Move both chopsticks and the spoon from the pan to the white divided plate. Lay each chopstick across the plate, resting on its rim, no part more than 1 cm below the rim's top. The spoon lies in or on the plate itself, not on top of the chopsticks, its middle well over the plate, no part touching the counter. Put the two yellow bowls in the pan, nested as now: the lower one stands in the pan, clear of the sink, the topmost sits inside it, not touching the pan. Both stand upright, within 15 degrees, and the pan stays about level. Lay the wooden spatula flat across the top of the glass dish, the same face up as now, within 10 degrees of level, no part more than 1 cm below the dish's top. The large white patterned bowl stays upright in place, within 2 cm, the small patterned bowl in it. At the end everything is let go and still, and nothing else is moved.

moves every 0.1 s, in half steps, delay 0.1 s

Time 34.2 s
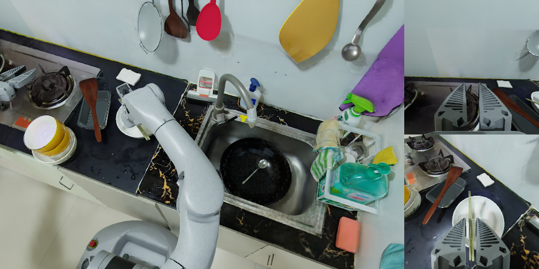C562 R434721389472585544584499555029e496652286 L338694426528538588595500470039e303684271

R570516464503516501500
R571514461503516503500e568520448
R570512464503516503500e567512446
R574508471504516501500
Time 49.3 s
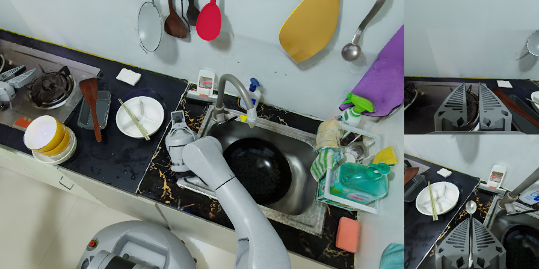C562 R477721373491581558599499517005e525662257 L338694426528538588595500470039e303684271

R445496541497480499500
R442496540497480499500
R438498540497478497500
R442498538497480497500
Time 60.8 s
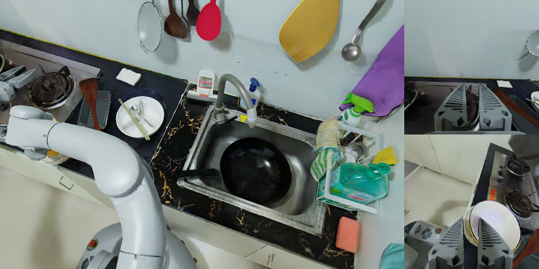C562 R356714351455587520507481598043e464633295 L338694426528538588595500470039e303684271

R489522498496500501484
R494506500498500501484
R497504497498500501485
R499502498498500501487
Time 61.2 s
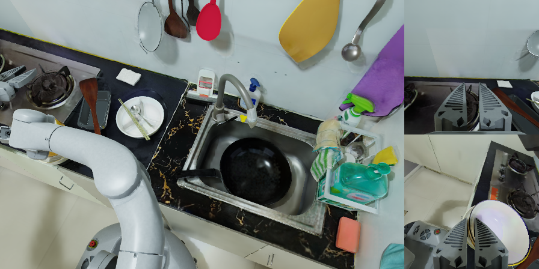C562 R354718351455587519507482598019e462637294 L338694426528538588595500470039e303684271

R500502500500500500489
R499502498500500500493
R499502498500500500493
R500486500500500500493
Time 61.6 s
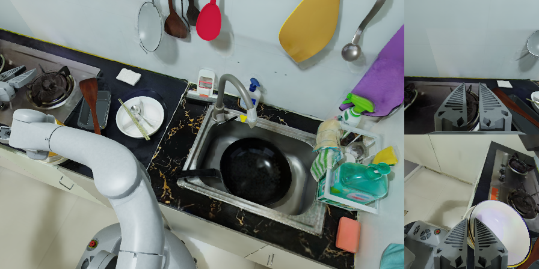C562 R354718351455587519507482598018e461637294 L338694426528538588595500470039e303684271

R500470500
R500454500
R496446501
R495446504
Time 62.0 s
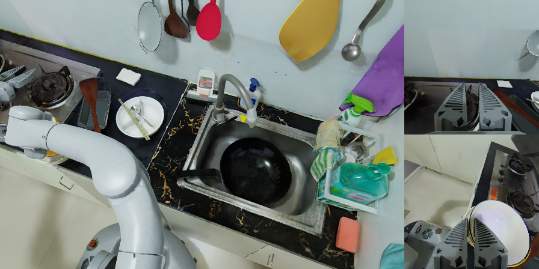C562 R355714351455587519507483598017e461635294 L338694426528538588595500470039e303684271

R497448503
R497464503e498492501
R498480505e498502501
R498494501
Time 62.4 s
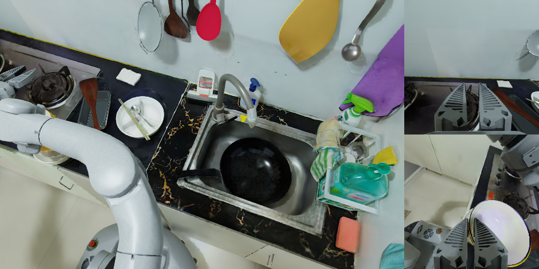C562 R355707351455587519507482598017e461631294 L338694426528538588595500470039e303684271

R495494498
R496492499
R496492499
R496496501
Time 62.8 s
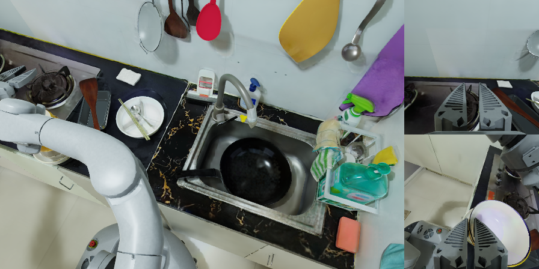C562 R355706351455587519507482598017e462632294 L338694426528538588595500470039e303684271

R499496503
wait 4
R530498500501506502490
R559496500501510502490
R573504495498512501490
R573502497499512503490
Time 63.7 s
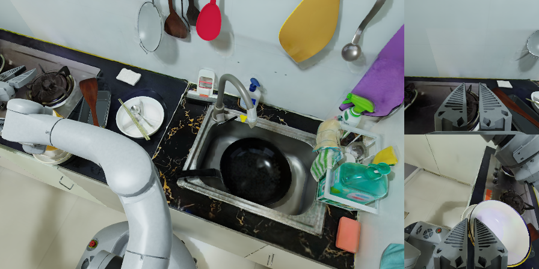C562 R361705351455586522511481598017e468633295 L338694426528538588595500470039e303684271

R574500494499512503490
R575502496499512503490
R575502496499512503490
R575502496498512501490e569498484
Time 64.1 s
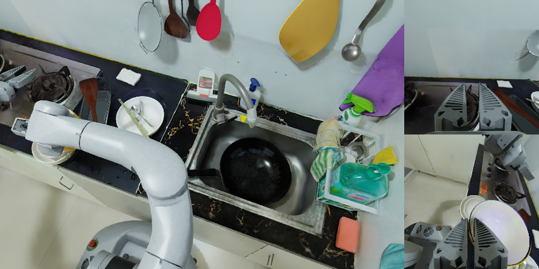C562 R375704351455586526520482596017e482635293 L338694426528538588595500470039e303684271

R573502495500510500490e566490482
R574498499503510501490
R575494500501512502490
R574496499499512503490
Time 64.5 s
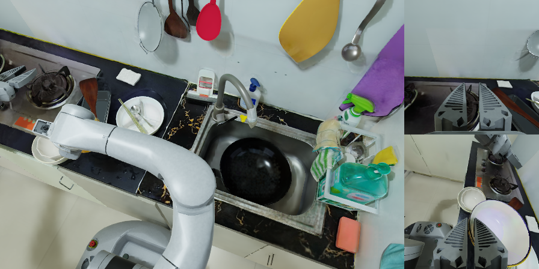C562 R390704350456585529527482594017e495635290 L338694426528538588595500470039e303684271

R573502497501512502490e563492469
R574502494501512502490e564488466
R572496499501512502490
R573496503503514501490
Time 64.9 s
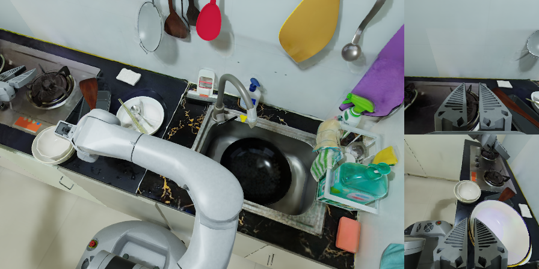C562 R404704349457584532535483592017e507635284 L338694426528538588595500470039e303684271

R574498499501514502490
R573502495498512501490e551490458
R573506495500514500490e548488457
R574500499503514501490
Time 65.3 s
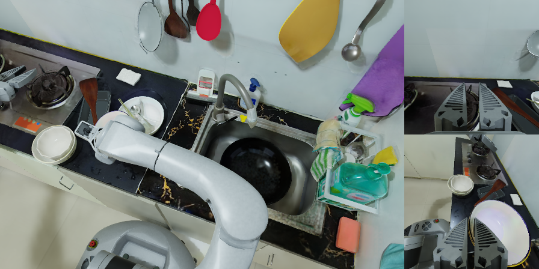C562 R418704349460584536544483588017e517635276 L338694426528538588595500470039e303684271

R572498499501514502490
R573504495500514500490
R573506495500514500490
R570508494500514500490
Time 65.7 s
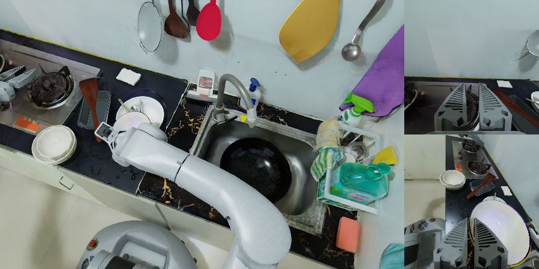C562 R433704349463583542552482583017e525635267 L338694426528538588595500470039e303684271

R572512493498514501490
R571512491498516501490
R570512494498516501490
R569514492498514501490
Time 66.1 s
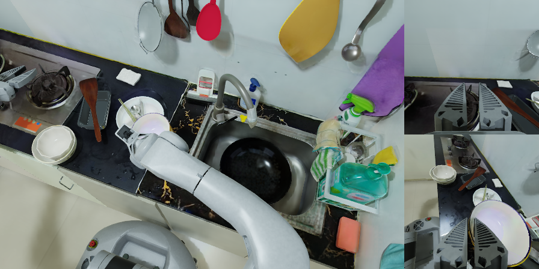C562 R447705349468583545561481577017e531636258 L338694426528538588595500470039e303684271

R573514490498514501490
R569512492498514501490
R567512492500516500490
R570512494500516500490
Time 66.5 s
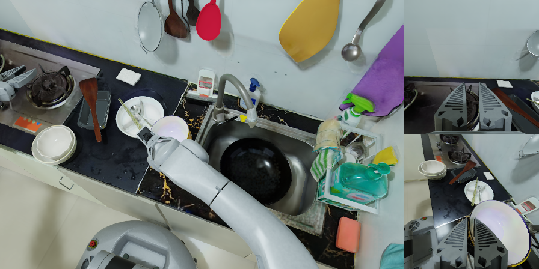C562 R462706349473583548569482570017e535637249 L338694426528538588595500470039e303684271

R567514491499514503490
R567512492499514503490
R569512492498516501490
R567512492500514500490
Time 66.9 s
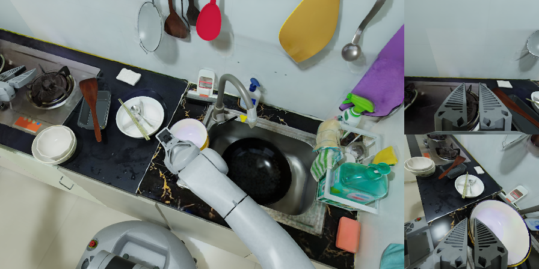C562 R476707348477583551576482563017e538638240 L338694426528538588595500470039e303684271

R570512494500514500490
R572514493499516503490
R568512494499516503490
R570514494498516501490
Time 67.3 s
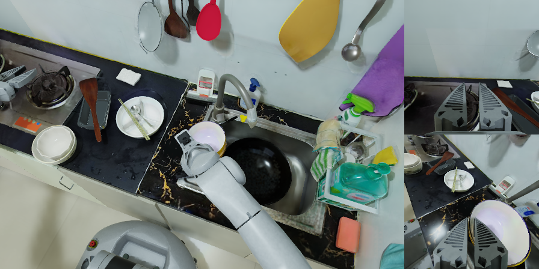C562 R490709347483583554582482554017e539639232 L338694426528538588595500470039e303684271

R570516494498516501490
R568518494498514501490
R568520494500514500490
R567522492498516501490
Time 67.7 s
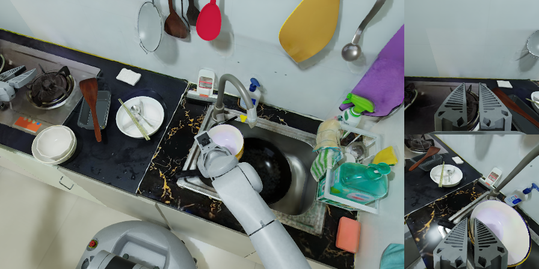C562 R504711347489583555587482546017e540640227 L338694426528538588595500470039e303684271

R567524491498516501490
R567528492498514501490
R567532492498514501490
R563532492498514501490
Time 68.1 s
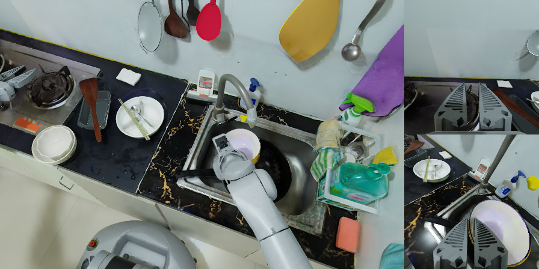C562 R518715346494583555591482536017e540641222 L338694426528538588595500470039e303684271

R560534491498514501490
R560538491498514501490
R557546492496514499490
R553550493496514499490
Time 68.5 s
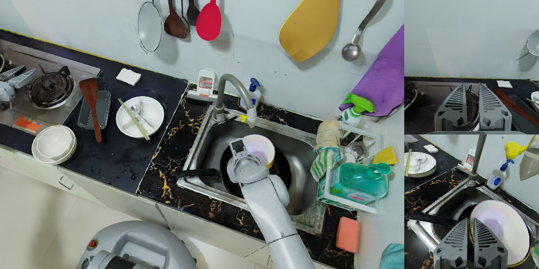C562 R531721345500584555594482527017e539643220 L338694426528538588595500470039e303684271

R542558498496512501490e498526505
R534564500496510501490e496530508
R521584494494508500490
R511586496494506500490
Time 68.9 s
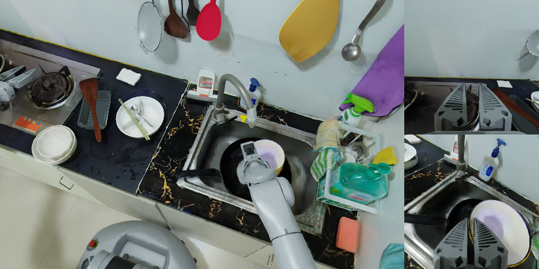C562 R540731345505585553596482520017e539647222 L338694426528538588595500470039e303684271

R508574505496504501490
R504576505496504501490
R500578506496504501490
R498578507494504502490
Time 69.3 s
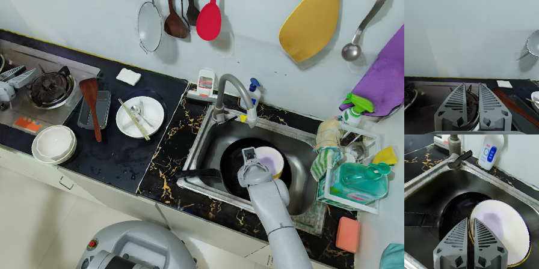C562 R543746347507586551597483516017e538651225 L338694426528538588595500470039e303684271

R500568506
R498556505496502499490
R496548501e490530514
R494532500e492524507
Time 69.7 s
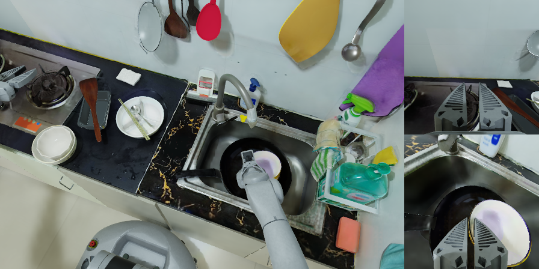C562 R544757349508587549598483514017e536656230 L338694426528538588595500470039e303684271

R495536491
R496532495
R498526501498502501490
R495524498
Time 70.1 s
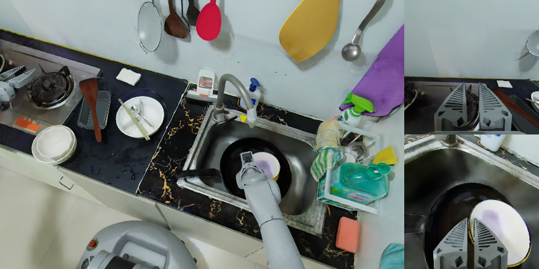C562 R544761349508587548598483514017e535659231 L338694426528538588595500470039e303684271

R495520498
R495518498
R497518499
R497518497
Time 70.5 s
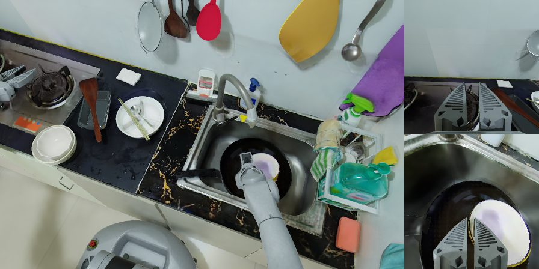C562 R544765349508588547598484513017e534661233 L338694426528538588595500470039e303684271

R497516497
R497512497
R497508497
R495506498
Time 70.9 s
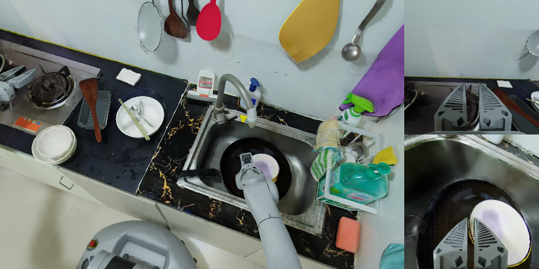C562 R544766350508588547598484513017e534661233 L338694426528538588595500470039e303684271

R495506498
R496506495
R499504496
hold
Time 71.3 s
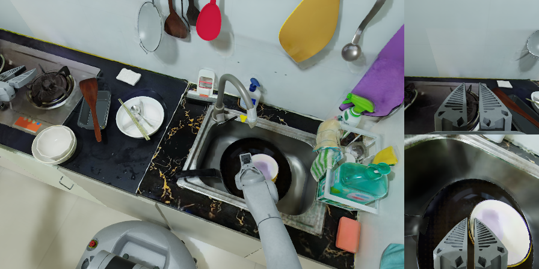C562 R544767349508588547598484514017e534661233 L338694426528538588595500470039e303684271

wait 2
R497508499
R497516499
R499512498498502501524
R500504500498502501524
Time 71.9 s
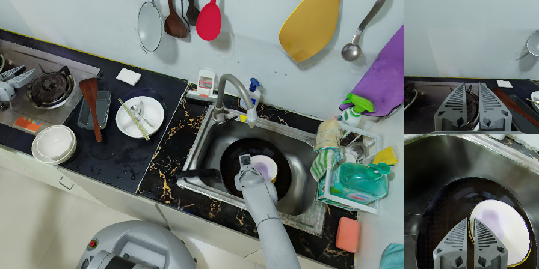C562 R543768349508588547598484514020e534662233 L338694426528538588595500470039e303684271

R500500500500500500517
hold
hold
hold
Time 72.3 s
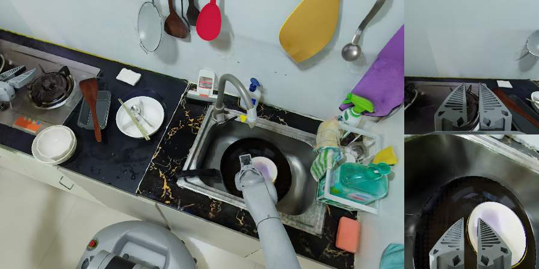C562 R544769349508588547598484513039e534662233 L338694426528538588595500470039e303684271

hold
R495478493
R495454487
R503418486
R506396481
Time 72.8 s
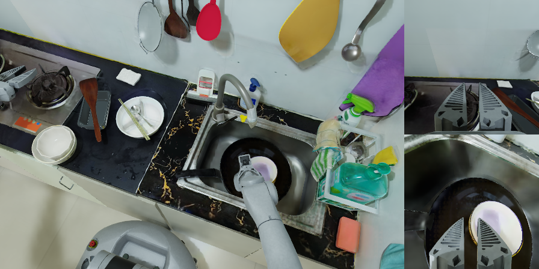C562 R542764347507588546598485514039e535659230 L338694426528538588595500470039e303684271

R511388479508500499500
R516388479511500500500
R516408479509500501500
R514426486509500501500
